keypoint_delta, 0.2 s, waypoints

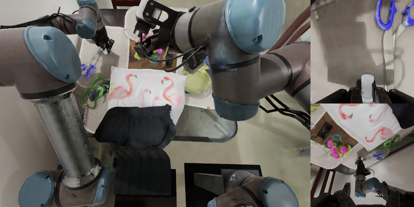R -25 344 345, -53 65 55, -73 0 -69, 64. L -294 735 657, 0 100 0, -96 0 28, 20. Camera 760, 0 92 39, 100 0 0

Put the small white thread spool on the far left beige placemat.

R500500500503500503497500497 L500502500485501504515501495
